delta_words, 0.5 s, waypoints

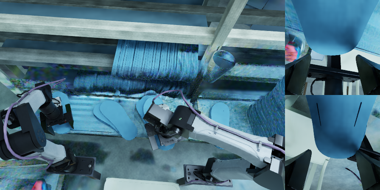R 110 707 184, -8 98 17, 95 2 32, 86. L -369 820 274, 3 100 -8, 93 0 37, 87. Camera 858, 2 87 50, 100 -3 0

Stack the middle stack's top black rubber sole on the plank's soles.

R right 6 down 7 away 5 tipnear 1 ccw 1 tipright 1 open 1 L left 5 up 21 away 13 tipaway 4 tipleft 2 open 1
